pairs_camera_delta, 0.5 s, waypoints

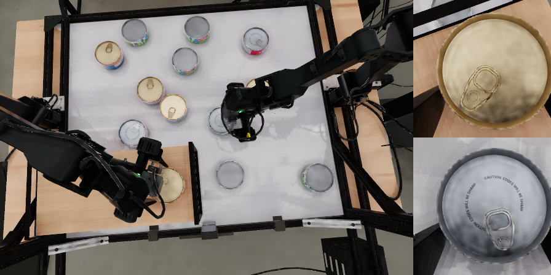R 71 -57 792, -45 25 86, -19 -96 18, 78. L -117 109 599, 45 28 85, -29 94 -16, 79. Camera 789, -1 -18 -98

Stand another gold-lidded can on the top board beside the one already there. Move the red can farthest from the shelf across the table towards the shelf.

R: position x=+14 y=-5 z=-5 rotation rx=+0.8 ry=+0.7 rz=-0.1 grip=+2 | L: position x=-15 y=-7 z=-4 rotation rx=+0.2 ry=-0.1 rz=+0.0 grip=+1
